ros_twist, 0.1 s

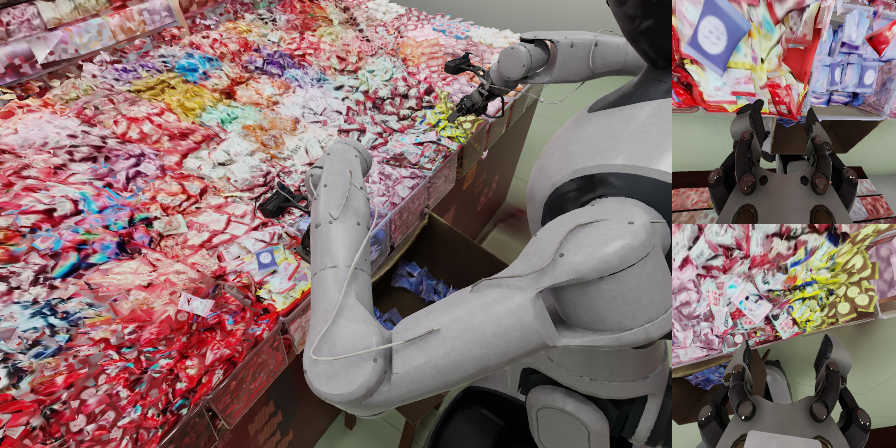R 432 -428 268, 54 -14 -83, -25 -97 0, 90. L 451 177 220, 27 -7 -96, 12 -99 10, 52. Camera 41 650 882, 44 -58 -69, -79 -61 0

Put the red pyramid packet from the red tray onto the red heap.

right_twist: {linear: {x: -0.035, y: -0.090, z: -0.018}, angular: {x: -0.03, y: 0.00, z: -0.02}}
right_gripper: {position: 0.090}
left_twist: {linear: {x: 0.000, y: 0.000, z: 0.000}, angular: {x: 0.00, y: 0.00, z: 0.00}}
left_gripper: {position: 0.052}
